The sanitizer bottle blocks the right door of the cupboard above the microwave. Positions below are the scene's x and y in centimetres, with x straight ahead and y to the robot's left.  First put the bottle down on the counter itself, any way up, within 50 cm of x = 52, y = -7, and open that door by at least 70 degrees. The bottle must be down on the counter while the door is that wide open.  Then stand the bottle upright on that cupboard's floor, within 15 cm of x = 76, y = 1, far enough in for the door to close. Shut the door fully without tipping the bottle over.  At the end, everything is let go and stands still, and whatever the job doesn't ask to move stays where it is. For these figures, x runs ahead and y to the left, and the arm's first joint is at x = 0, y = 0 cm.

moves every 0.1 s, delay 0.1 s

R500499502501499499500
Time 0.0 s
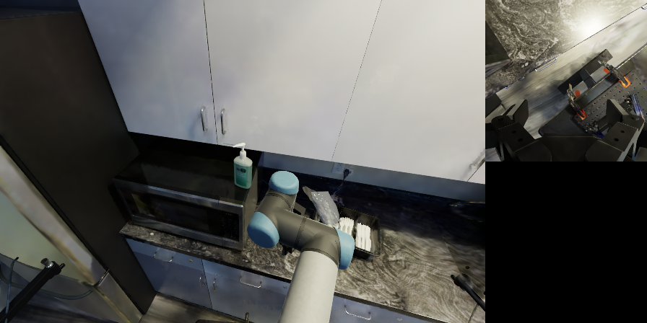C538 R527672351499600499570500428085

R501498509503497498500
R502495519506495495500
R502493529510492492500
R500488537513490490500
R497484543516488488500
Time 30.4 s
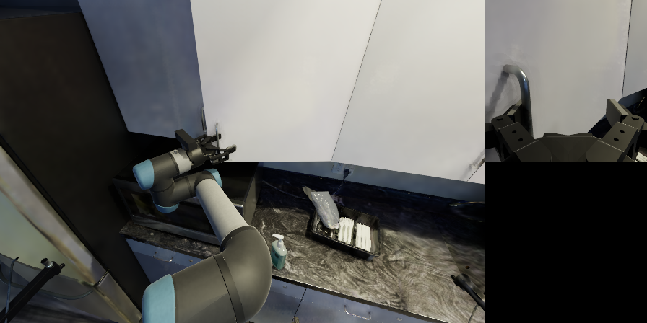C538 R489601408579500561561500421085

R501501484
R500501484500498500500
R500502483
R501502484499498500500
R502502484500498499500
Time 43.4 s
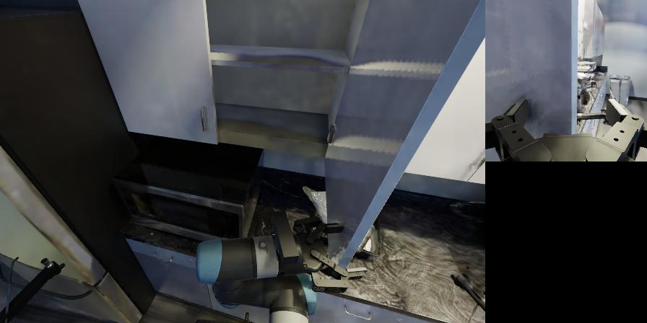C538 R557601307600500508508501400085

R503501500
R502501500499502500500
R502501500
R503501501500502500500
R503501501
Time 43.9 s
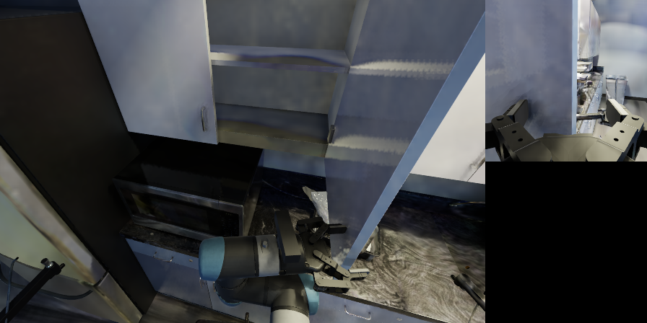C538 R558601307600500505505500400085

R503501501499502500500
R503501500
R503501501499502500500
R503501501
R503502501
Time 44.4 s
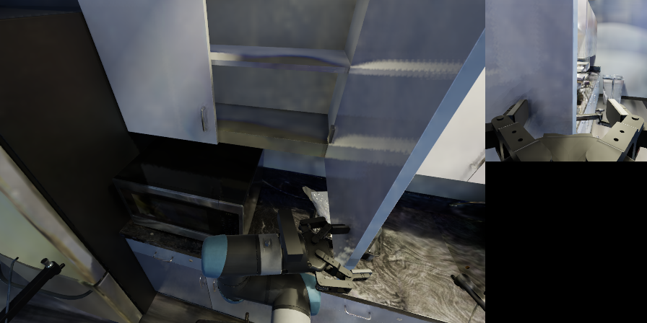C538 R559601306600500503503500400085

R502501500
R501502501
R500501501
R500501501
R500501502
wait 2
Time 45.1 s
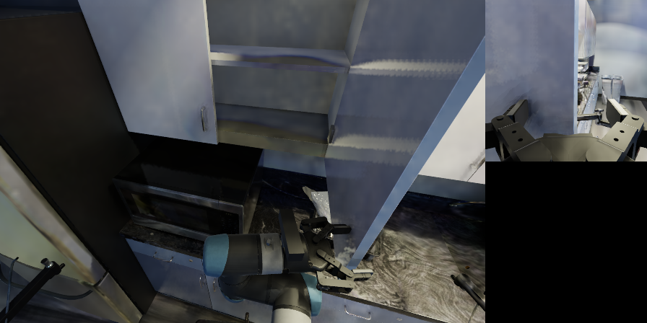C538 R560601306600500502502500400085

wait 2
R499501501
R494502506500497500500
R487504512500492500500
R479506518500487500500
R473508521500483500500
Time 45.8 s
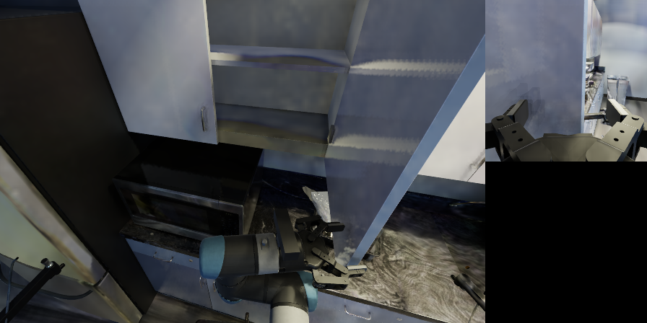C538 R557602309600500508508500400085

R466510524500480500500
R459511523499477500500
R454512522499475500500
R450512518499474500500
R448512514500473500500
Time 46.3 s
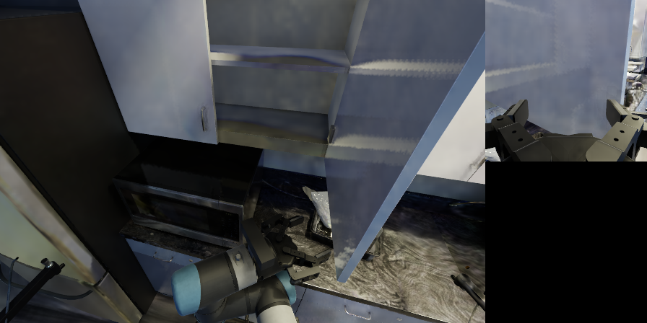C538 R539606320591500542542499409085

R446512508500473500500
R448512503500474500500
R451511499500476500500
R456510496500478500500
R461509493500481500500
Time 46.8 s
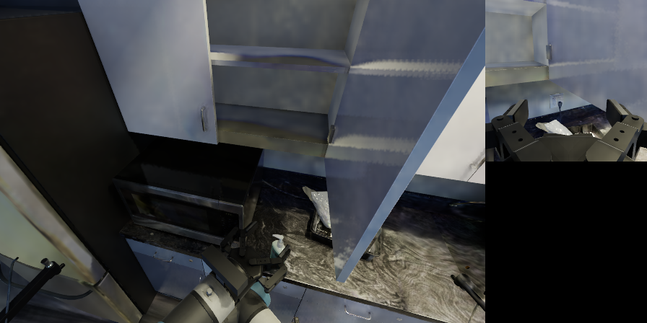C538 R516611322566500575575499434085

R468508492500484500500
R476507493500488500500
R486504496500492500500
R494502498500497500500
hold
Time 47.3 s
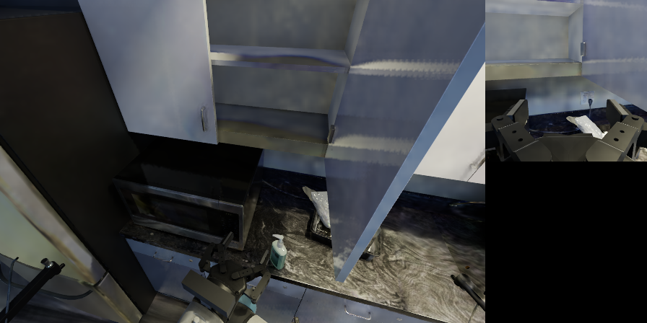C538 R504614320549500587587499451085

hold
hold
hold
R498503503
R493511513499502500500
R486524528498504500500
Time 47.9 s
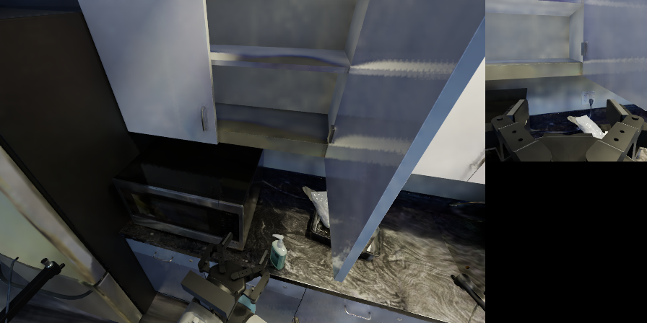C538 R503615320549500587587499451085

R482540544496506500500
R483555557495507501500
R491570566494509503500
R502584570493511505500
R517596568491513506500
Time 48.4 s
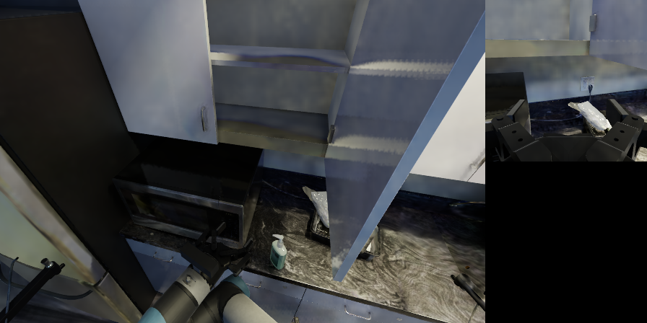C538 R497637344558507581581498442085

R531604561490515508500
R543608550490516510500
R550608537491517511500
R552602523492517512500
R550591511493516511500
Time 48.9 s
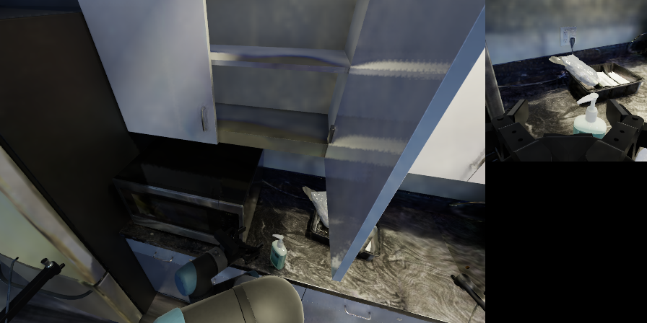C538 R514685367573528562565498424085

R544576501494514510500
R534558496495511508500
R521535495497508506500
R509515498499504503500
R503504499
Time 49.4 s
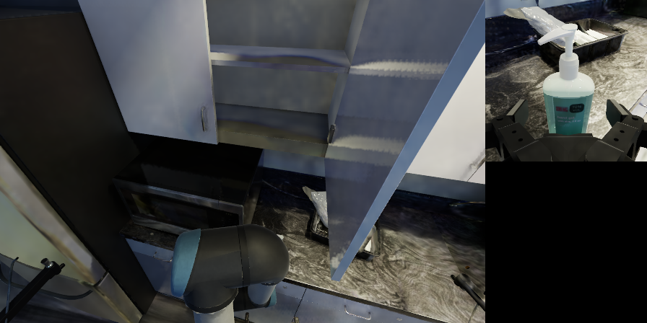C538 R530713368578542546550500414085

hold
hold
hold
hold
R503505502
R506510504
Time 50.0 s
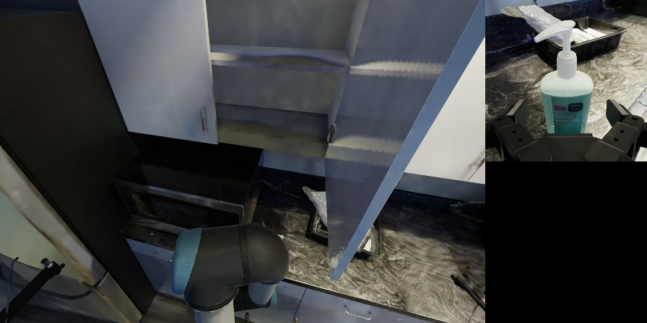C538 R530714368578543545550500413085

R508513505
R509513505
R509512506
R509512506
R508510506
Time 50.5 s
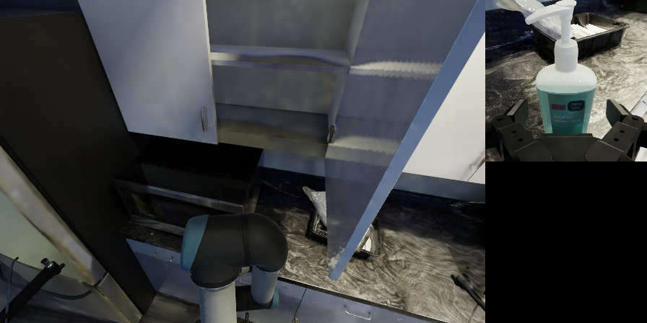C538 R534720370578543545550500413085

R507510505
R506508505
R507506504
R507504505
R507503505
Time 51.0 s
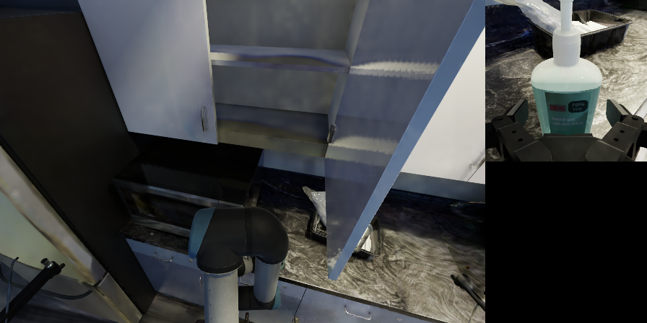C538 R537723372578543545550500413085

R506503505
R506503504
R505503504
R504502503
R504502503
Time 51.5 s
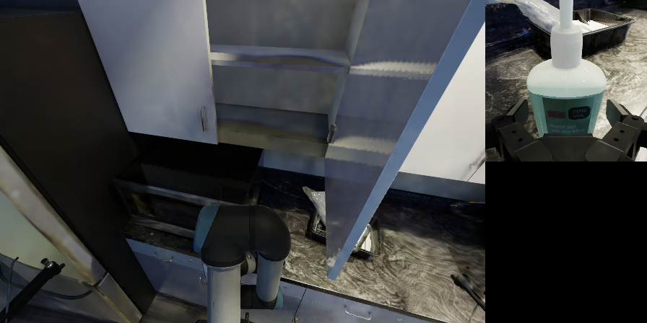C538 R540725373578543545550500413085

R504501503
R504501503
R502501502
R502501502
R502501503
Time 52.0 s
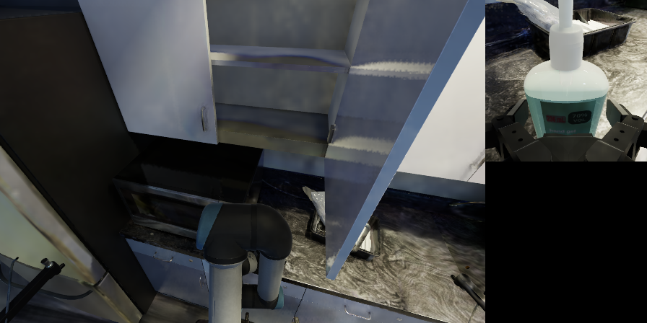C538 R541726374578543545550500413085

R503501503
R502501502
R502501502
R502501502
R503501502
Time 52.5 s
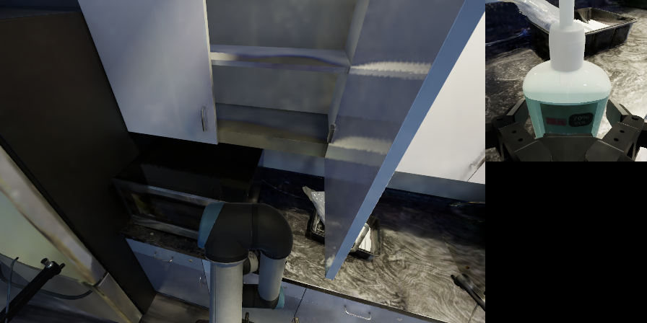C538 R542726375578543545550500413085

R503501502
R503501502
R502501502
R502501502
R502500502
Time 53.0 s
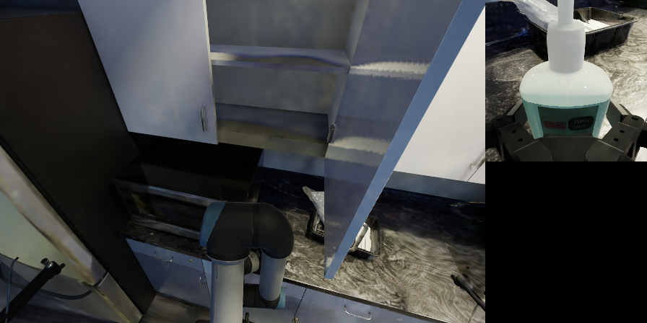C538 R543727375578543545550500413085

R502500502
hold
hold
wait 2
R500500501500499500460
R500500500500499500460
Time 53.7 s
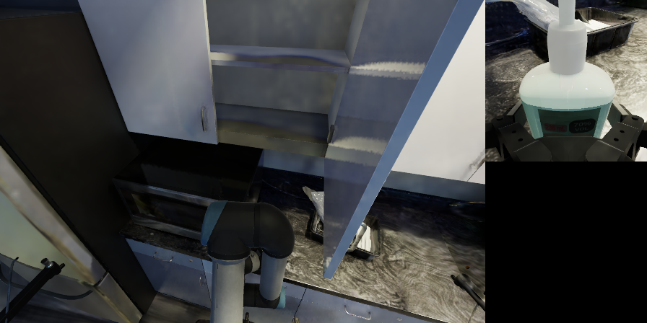C538 R544727376578543545550500413084

R500500500500500500460
R500500499500500500460
R499500500500500500460
R499500500500500500460
R500501500500500500460
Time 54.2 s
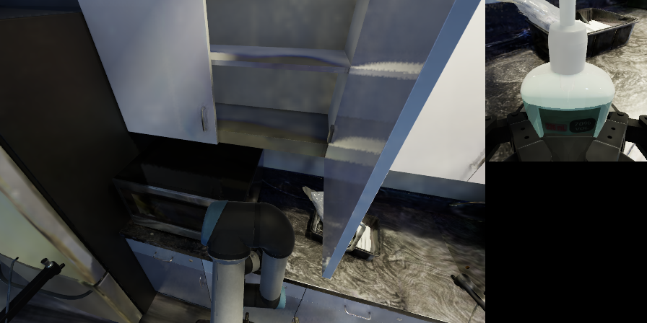C538 R544727376578543545550500413065

hold
hold
hold
hold
R499495499
R499489499
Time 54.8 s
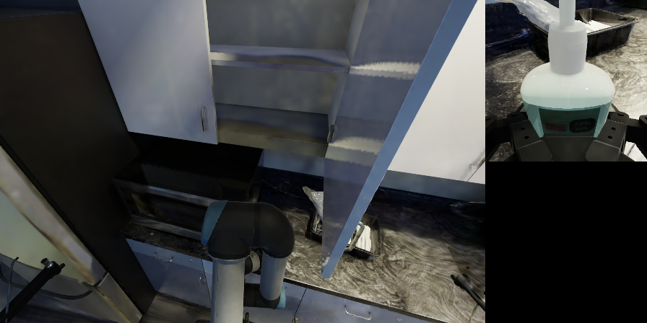C538 R544727376578542545550500413065

R499484500
R499483500
R499485500
R500488500
R500493500
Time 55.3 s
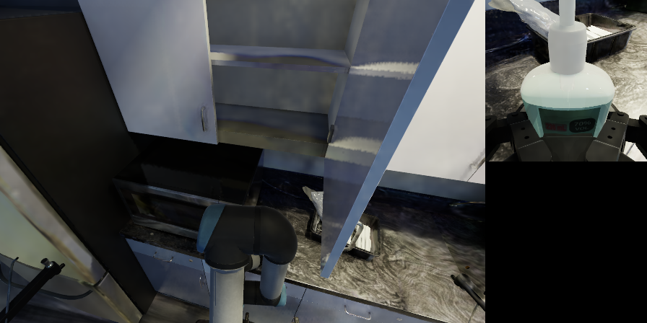C538 R544721376578543545550500413065

R500496500
R499498499
R499498499
hold
hold
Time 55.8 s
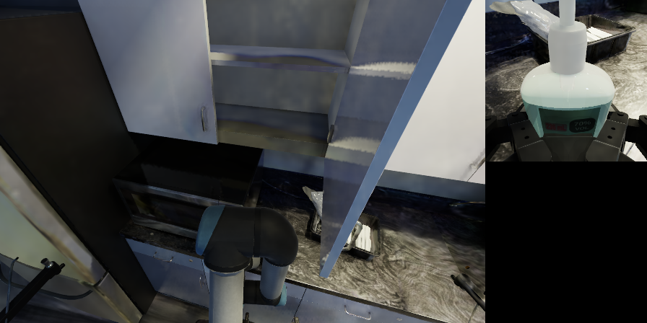C538 R544719375578543545550500413065

hold
R500498501
R499492504
R497484508500499499490
R495474512500498499490
R493465514500497499490
R492456514500497500490
R491448513501496500490
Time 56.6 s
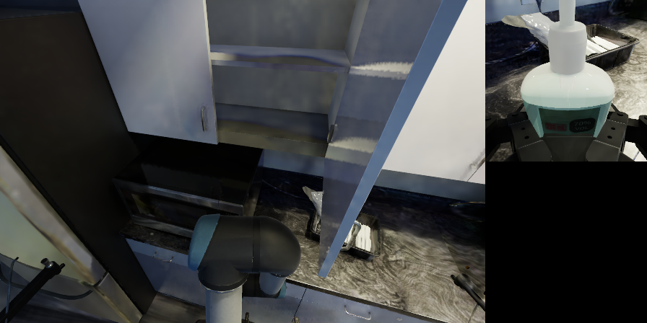C538 R542709380577542547552499415065

R489441510501496500490
R488435506501495500490
R487431500501495499490
R487427494501495499490
R487426486501495499490
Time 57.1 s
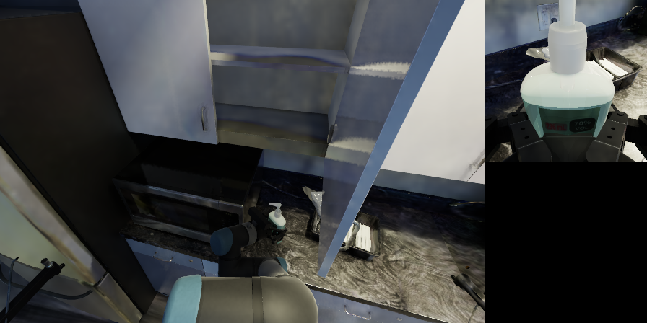C538 R537681382574541553558500419065

R487426479500495500490
R488429472501495500490
R489433467501496499490
R491439462501496499490
R492446460500496499490
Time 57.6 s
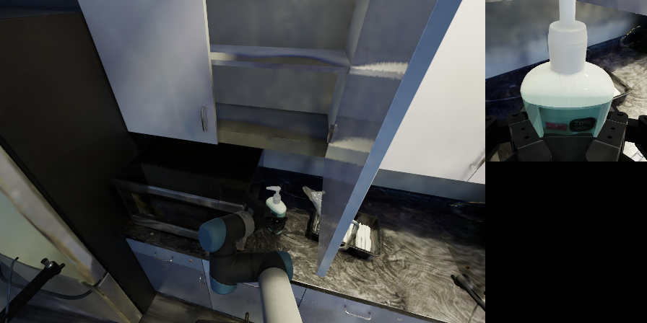C538 R531649370571540558564500423065

R494453460501496500490
R495462463501497500490
R496470468
R497478476500498500490
R498486486
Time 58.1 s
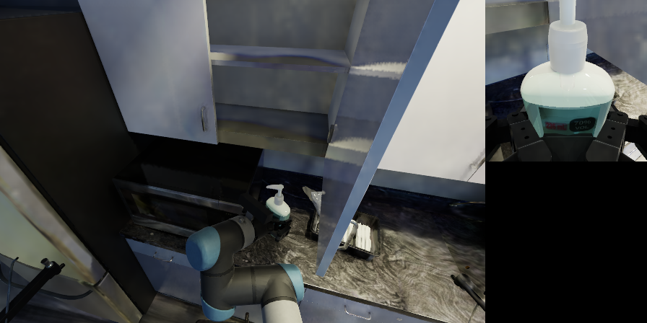C538 R529631353568540562567500426065

R499493494
R500498499
hold
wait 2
R499496504
R497489513500499500490
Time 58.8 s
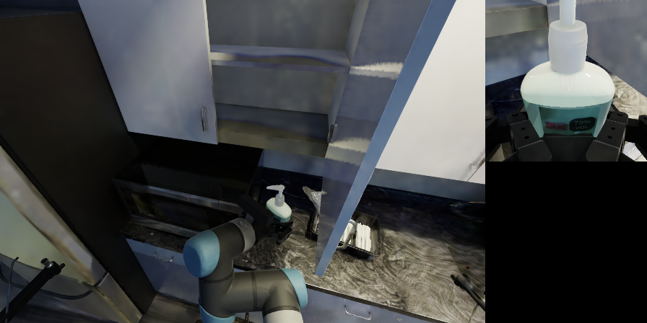C538 R528629350567540563568500427065

R495478527499497500490
R492468541499495500490
R490460555499494501490
R487456568499493501490
R486454579499492501490
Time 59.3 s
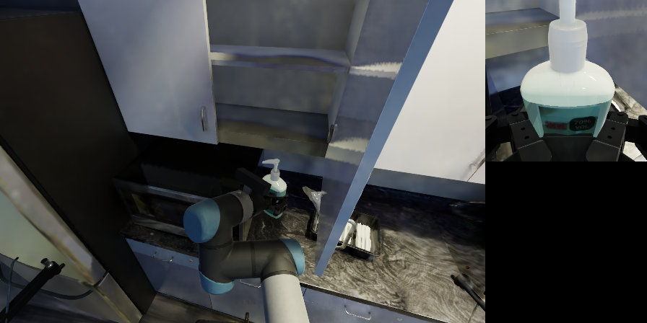C538 R525616367563540566573500431065

R485455588499492501490
R486458594499491501490
R486463599498491501490
R486470600499490500490
R486477600499491500490
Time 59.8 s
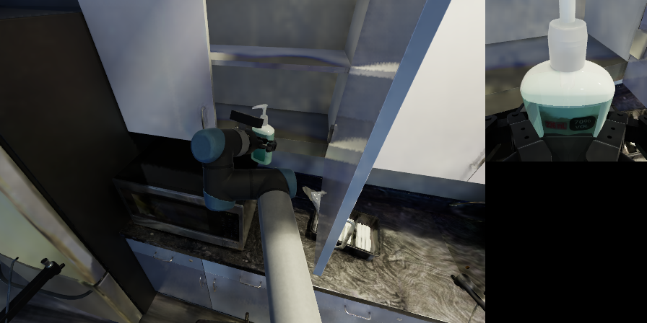C538 R519596409552542574582500442065

R488484596500491500490
R490490590499491500490
R492496580500492500490
R493501569499493500490
R494504557500494500490
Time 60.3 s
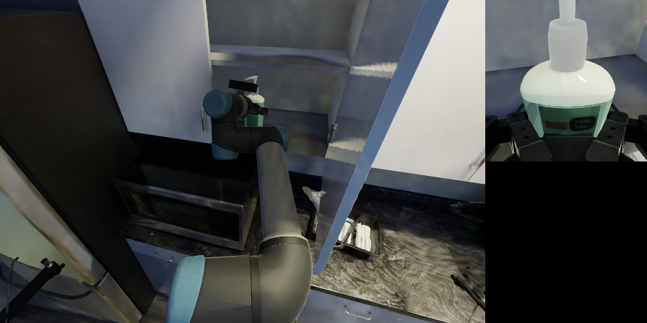C538 R514589449541543581589500454065

R496505543500495499490
R499504526
R500502511
R501501503
R501501502
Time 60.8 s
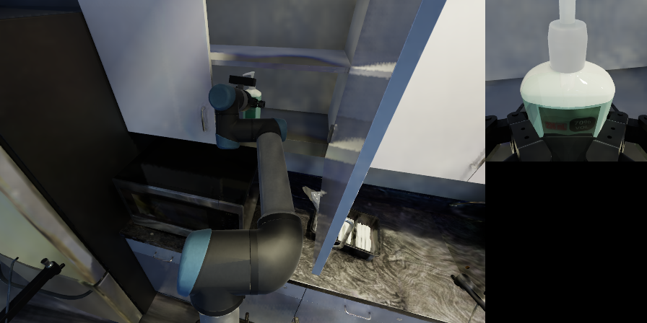C538 R513590464537542583591500459065

R501501502
R501502502
R501502501
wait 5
R500503500
R500506500
R500507500
R500505500
R500504499
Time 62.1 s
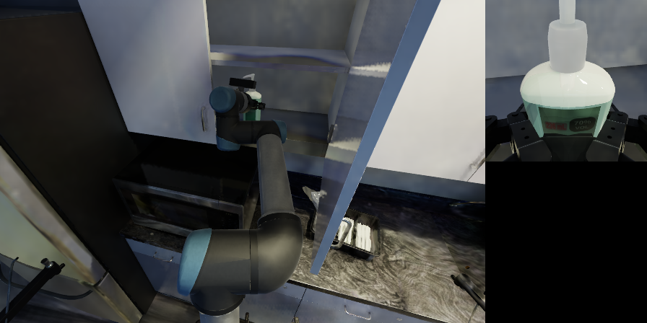C538 R513593464537542583591500459065

R500502499
R500502499
R500501498
R500501498
R500501498
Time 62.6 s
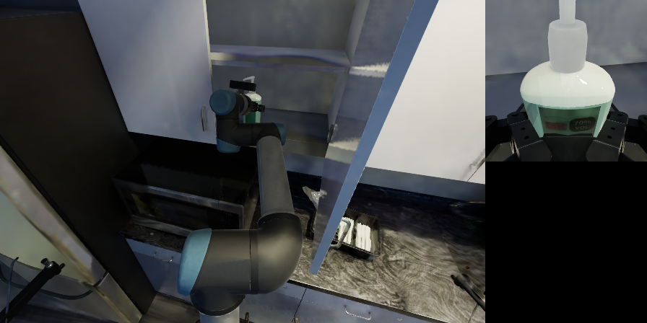C538 R513595464537543583591500459065

hold
R500500498
R500499498
R500500498
R500499498
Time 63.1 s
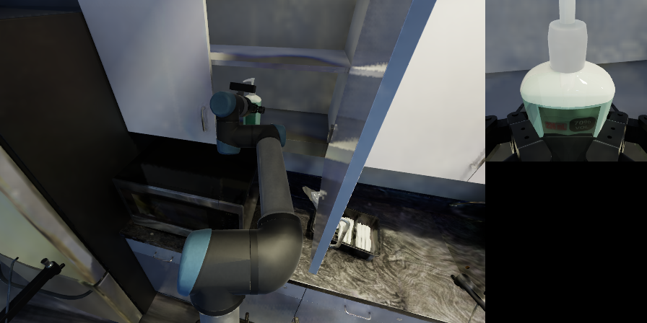C538 R513596465537543583591500459065

R500499498
R500498498
R500498498
R500499498
R500500498
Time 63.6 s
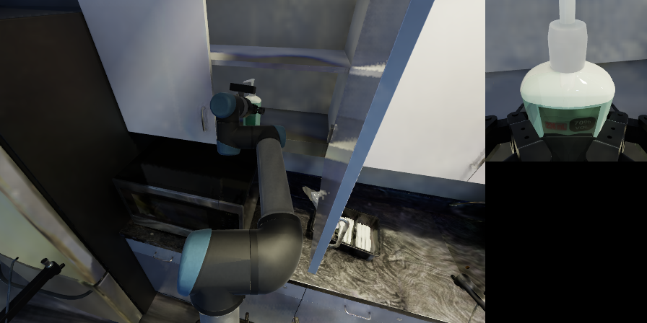C538 R513597465537542583591500459065

R500501498
R500501498
R500501498
hold
hold
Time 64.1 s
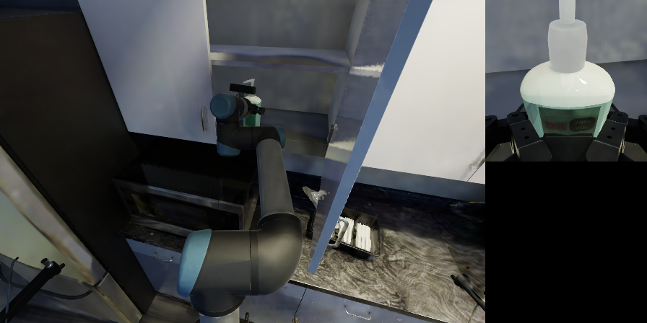C538 R513597464537542583591500459065

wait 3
R500501500499500500521
R500501500499500500521
R500501500500500500521
R500500500500500500515
hold
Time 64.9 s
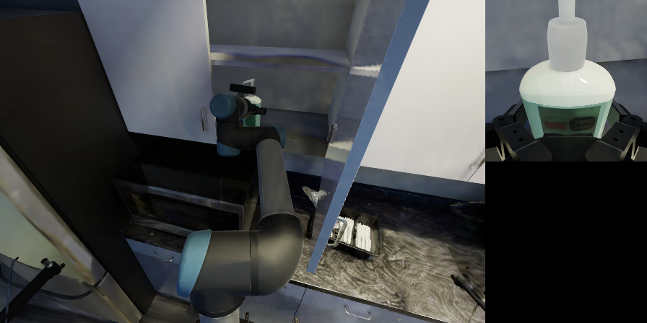C538 R513598464537542583591500459084

hold
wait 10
R498497496
R492489483502501498500
R485478463504503495500
R479468440505504492500
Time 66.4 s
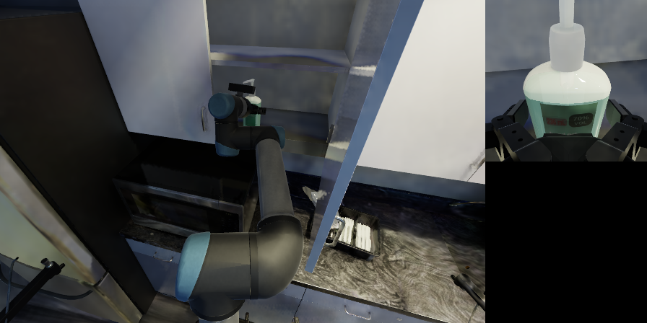C538 R511595460539541583591499458085

R477461420507505491500
R477458402508506490500
R481458387510508490500
R489461374510509490500
R499468365511510492500
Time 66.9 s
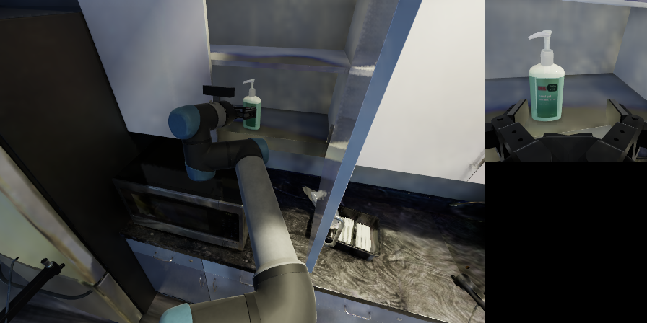C538 R502577419552524582585491449085

R509477360510511493500
R519488361510511495500
R528499366509511496500
R534509376509511498500
R537516389507510500500
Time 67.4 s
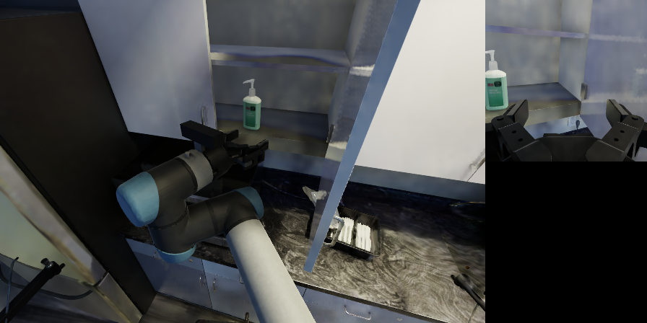C538 R508569357567505574574493433085

R537521406506509501500
R534522425504507501500
R527520446503506501500
R517513468502503501500
R507506486
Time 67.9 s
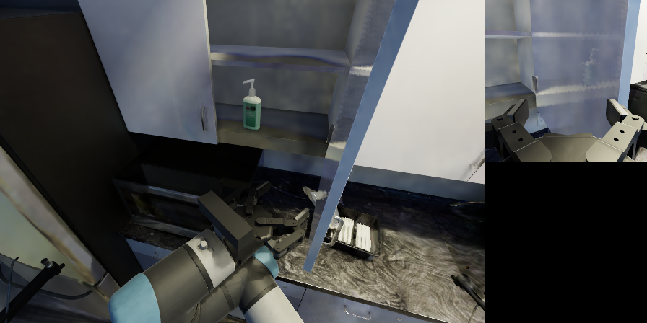C538 R523578320576500565565500424085

R501502497
hold
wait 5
R506501499499503499500
R512501497499506500500
R516501496500508500500
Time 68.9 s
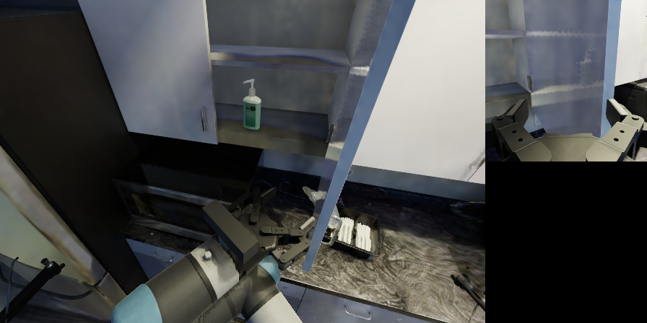C538 R525579317578500563563500422085

R516500496501508500500
R515500497500507500500
R515500500500507500500
R515500502500507500500
R516500505500507500500
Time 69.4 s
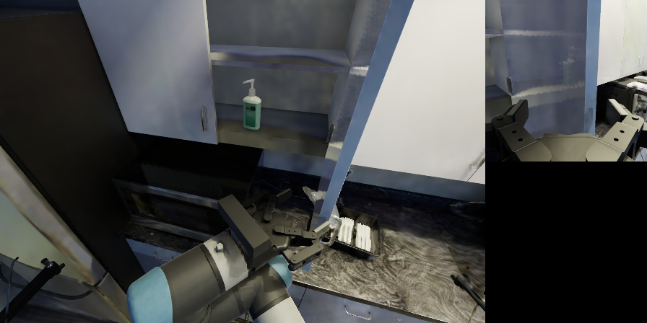C538 R532579316585500553553500415085

R516500505500507500500
R516501505500507500500
R512501504500506500500
R510501507500503500500
R509500511
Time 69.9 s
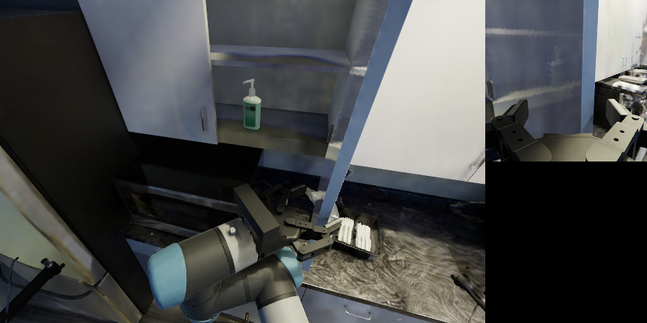C538 R539579318590500544544500410085

R511500513
R509500510
R499500508500499500500
R490500507500497500500
R485500507500496500500
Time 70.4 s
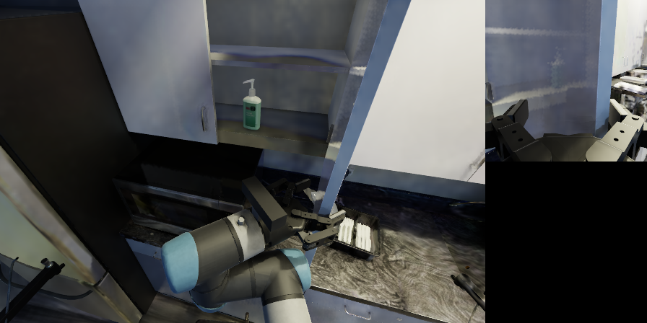C538 R541579323589500545545500411085

R486499507500495500500
R488499506500496500500
R488498506500496500500
R487499506500496500500
R485499507500495500500
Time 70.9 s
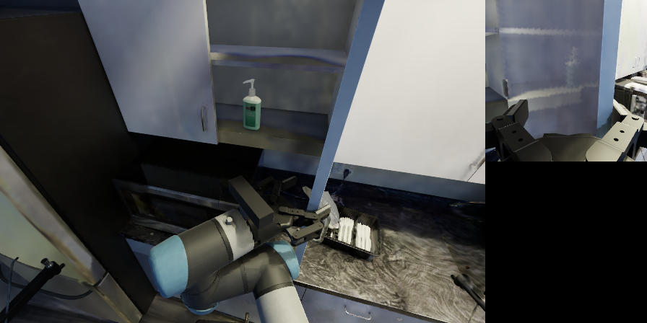C538 R535579326586500551551500414085

R485499507500495500500
R488498506500497500500
R488498506500497500500
R487499507501497500500
R485499508501496500500
